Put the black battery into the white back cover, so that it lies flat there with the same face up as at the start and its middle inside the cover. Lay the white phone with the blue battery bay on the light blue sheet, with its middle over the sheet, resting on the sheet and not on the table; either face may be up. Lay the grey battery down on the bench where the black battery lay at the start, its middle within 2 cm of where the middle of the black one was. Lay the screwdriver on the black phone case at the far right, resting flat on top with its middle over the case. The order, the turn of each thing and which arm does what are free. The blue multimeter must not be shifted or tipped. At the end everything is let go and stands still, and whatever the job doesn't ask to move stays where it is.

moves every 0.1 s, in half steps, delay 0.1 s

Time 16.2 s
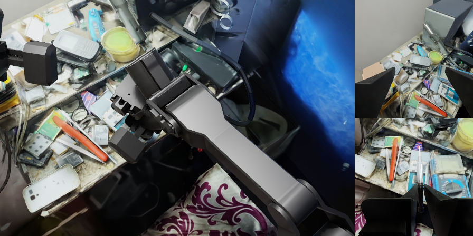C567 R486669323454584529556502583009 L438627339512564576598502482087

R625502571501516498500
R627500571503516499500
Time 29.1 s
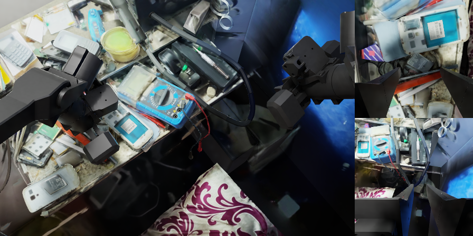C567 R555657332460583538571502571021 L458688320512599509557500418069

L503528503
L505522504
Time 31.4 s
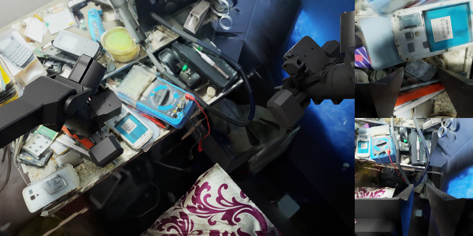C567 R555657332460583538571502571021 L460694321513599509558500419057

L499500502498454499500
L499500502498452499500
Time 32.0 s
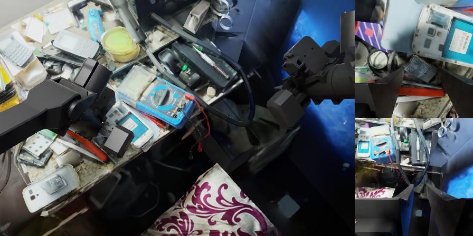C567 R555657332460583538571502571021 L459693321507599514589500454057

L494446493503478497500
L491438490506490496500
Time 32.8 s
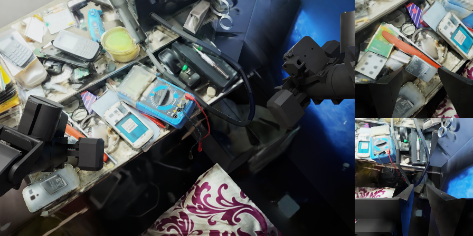C567 R555657332460583538571502571021 L448684309517590540599486491057

L493538495506494496500
L498538499
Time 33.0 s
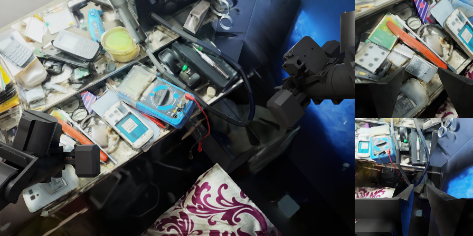C567 R555657332460583538571502571021 L446688307517588544598484494057

L496530494484500509500
L492520488467500519500
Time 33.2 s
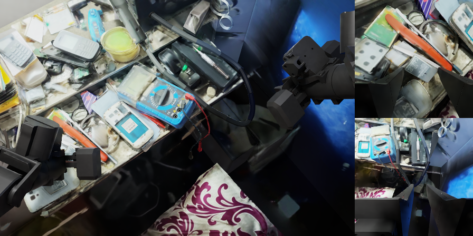C567 R555657332460583538571502571021 L446691307517589543599484495057

L496508494458500524500
L499508497456500526500
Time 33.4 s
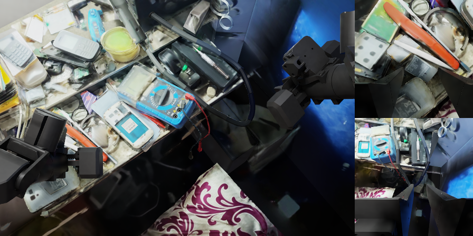C567 R555657332460583538571502571021 L445693305510595531600491497057

L502502501474500516514
L500500500493500506508
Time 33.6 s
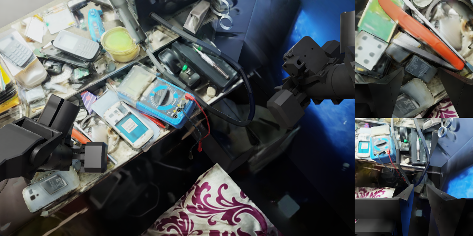C567 R555657332460583538571502571021 L445694305501599516600500497061

hold
L500500500500500500494
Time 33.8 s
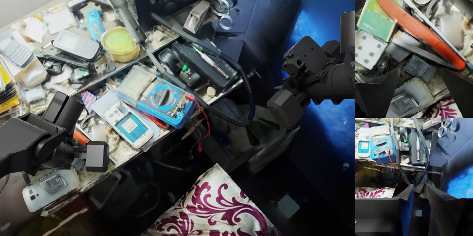C567 R555657332460583538571502571021 L445694305501599516600500497065

hold
hold
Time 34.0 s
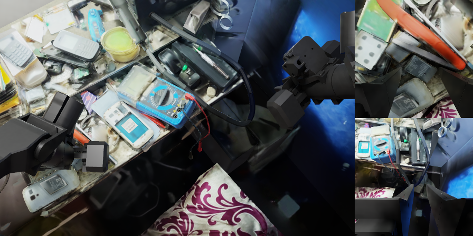C567 R555657332460583538571502571021 L445694305501599516600500497064

hold
hold
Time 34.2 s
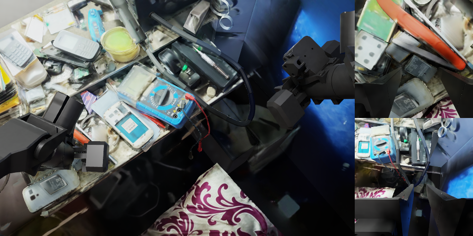C567 R555657332460583538571502571021 L445694305501599516600500497063

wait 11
L499484497
L500468494
L490444492
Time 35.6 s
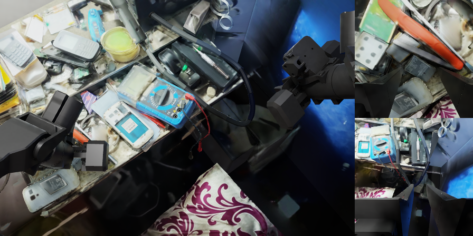C567 R555657332460583538571502571021 L445691305501599516600500497063

L479428487
L464422488
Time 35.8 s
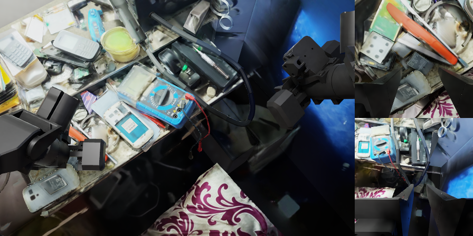C567 R555657332460583538571502571021 L444686304500599516600500498063

L458424488
L463436490
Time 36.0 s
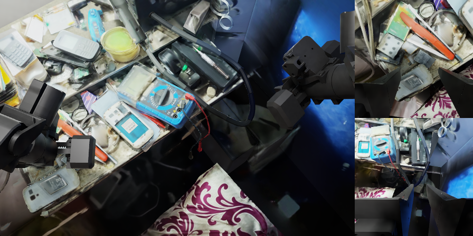C567 R555657332460583538571502571021 L439676303500599516600500498063

L471446493
L479466494
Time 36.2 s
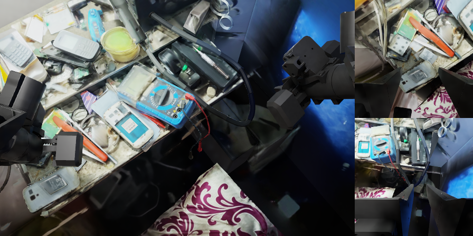C567 R555657332460583538571502571021 L437672302500599516600500498063

L484476496
L494490498
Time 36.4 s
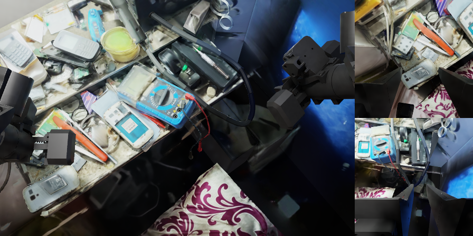C567 R555657332460583538571502571021 L435668302500599516600500498063

hold
hold
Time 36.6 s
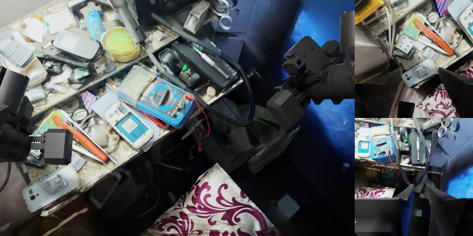C567 R555657332460583538571502571021 L434668302501599516600500498063

hold
hold
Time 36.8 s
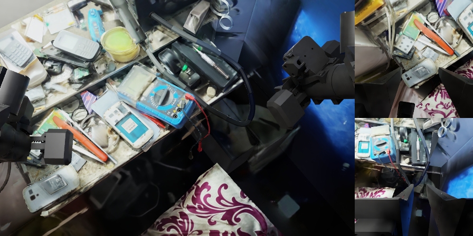C567 R555657332460583538571502571021 L434668302501599516600500498063

hold
hold
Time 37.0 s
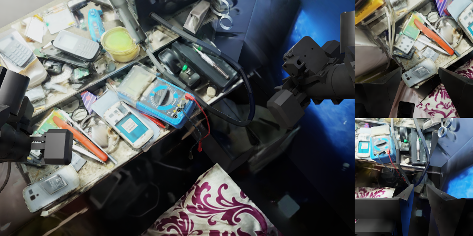C567 R555657332460583538571502571021 L434668302501599516600500498063

hold
hold
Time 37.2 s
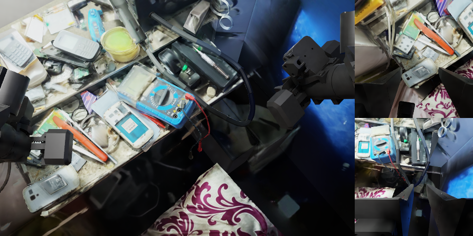C567 R555657332460583538571502571021 L434668302501599516600500498063

hold
hold
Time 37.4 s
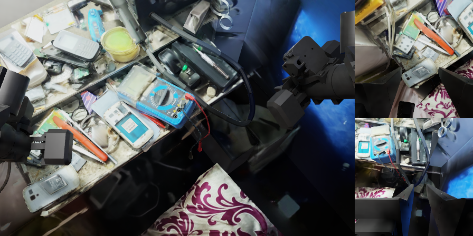C567 R555657332460583538571502571021 L434668302501599516600500498063

hold
hold
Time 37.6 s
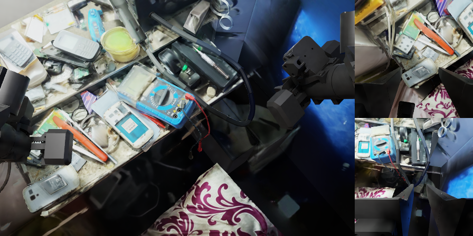C567 R555657332460583538571502571021 L434668302501599516600500498063

hold
hold
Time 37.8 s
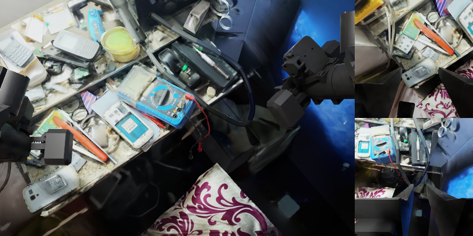C567 R555657332460583538571502571021 L434668302501599516600500498063

hold
hold
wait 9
done
